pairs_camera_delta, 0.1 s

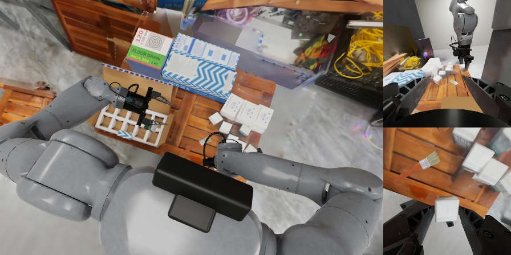R 111 146 947, 0 20 98, 100 -2 1, 44. L -88 -48 857, 92 29 25, -28 96 -7, 70. Camera 1021, 1 -21 -98

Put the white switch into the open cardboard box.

R: position x=+0 y=-1 z=-3 rotation rx=+0.0 ry=+0.0 rz=+0.0 grip=-44 | L: position x=+1 y=+0 z=+0 rotation rx=+0.0 ry=+0.5 rz=-0.1 grip=+1
